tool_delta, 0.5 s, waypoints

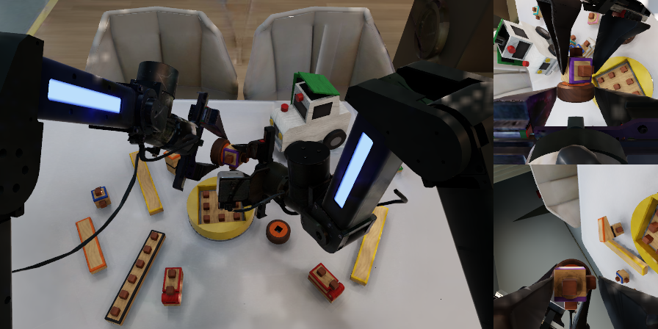R -17 518 449, -65 28 71, -9 90 -43, 48. L -52 513 464, 54 76 37, -27 57 -78, 51. Camera 702, 0 76 64, 100 0 0

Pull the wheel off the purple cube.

R500500500500500500452 L500500500500500500460
